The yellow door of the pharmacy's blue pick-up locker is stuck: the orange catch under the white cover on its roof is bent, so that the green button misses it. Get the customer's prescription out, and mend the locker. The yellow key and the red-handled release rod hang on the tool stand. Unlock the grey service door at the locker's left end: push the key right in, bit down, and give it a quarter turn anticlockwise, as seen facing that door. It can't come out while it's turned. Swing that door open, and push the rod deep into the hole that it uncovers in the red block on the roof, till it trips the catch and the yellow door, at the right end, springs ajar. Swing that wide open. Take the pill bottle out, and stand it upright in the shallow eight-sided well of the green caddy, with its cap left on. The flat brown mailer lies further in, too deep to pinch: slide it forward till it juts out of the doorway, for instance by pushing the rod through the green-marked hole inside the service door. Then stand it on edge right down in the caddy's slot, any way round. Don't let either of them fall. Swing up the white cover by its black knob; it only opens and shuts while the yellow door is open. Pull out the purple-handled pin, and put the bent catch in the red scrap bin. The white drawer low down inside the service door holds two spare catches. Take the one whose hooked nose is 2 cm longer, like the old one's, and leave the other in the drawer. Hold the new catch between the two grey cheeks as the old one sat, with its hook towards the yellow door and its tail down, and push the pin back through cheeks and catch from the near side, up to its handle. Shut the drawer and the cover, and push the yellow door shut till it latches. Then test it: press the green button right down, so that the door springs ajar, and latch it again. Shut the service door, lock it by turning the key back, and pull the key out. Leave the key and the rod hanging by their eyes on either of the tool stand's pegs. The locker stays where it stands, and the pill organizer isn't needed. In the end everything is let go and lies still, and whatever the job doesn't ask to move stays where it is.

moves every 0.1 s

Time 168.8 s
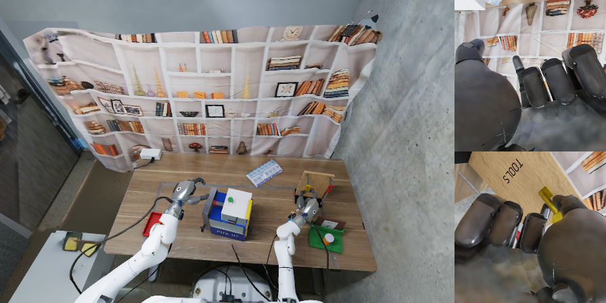C550 R606783417502527596400500502006e559782273 L471740393559571538465480592046e381739275

R502500507
R502500506
R502500506
R502500506
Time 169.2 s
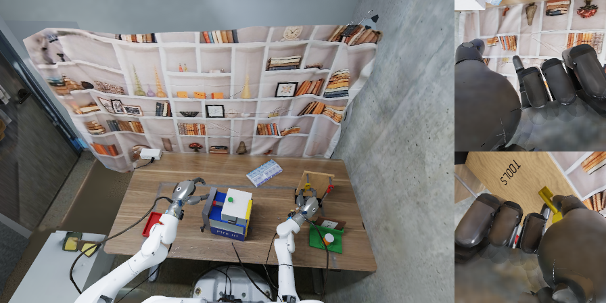C550 R606783419502527596400500502006e559782275 L471740393559571538465480592046e381739275

R502499506
R502499503
R502500501
R502501500
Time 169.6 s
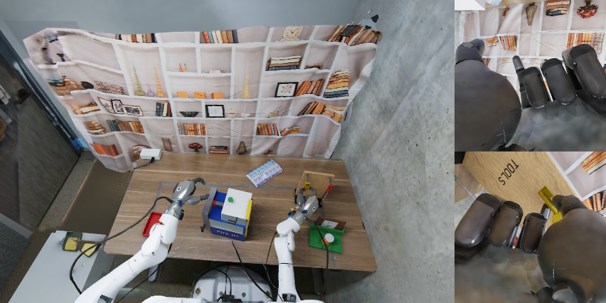C550 R606783420502527596400500502006e559781277 L471740393559571538465480592046e381739275

hold
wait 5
R501500505501500500497
R501500509502500500497
R501503508
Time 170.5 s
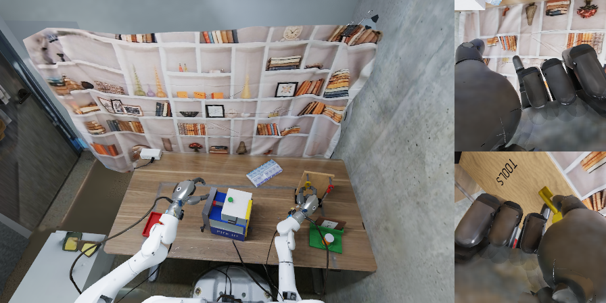C550 R607783422502526597400500502006e560781278 L471740393559571538465480592046e381739275

R501507504
R501506501500500500529
R500502500500500500529
R500500500500500500517
